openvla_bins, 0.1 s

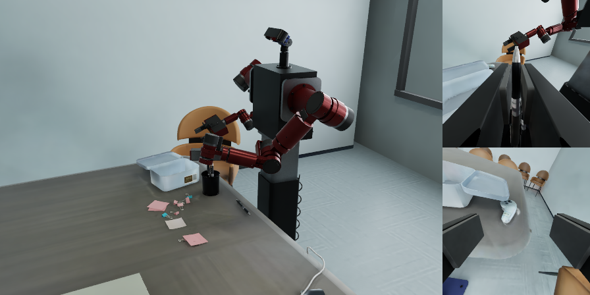R -121 -71 2383, -87 47 -16, -43 -55 71, 78. L -59 15 1937, 1 -14 99, 100 0 -1, 9. Camera 890, 0 -94 -34

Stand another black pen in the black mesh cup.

128 128 128 128 128 128 253 128 132 129 128 128 128 0
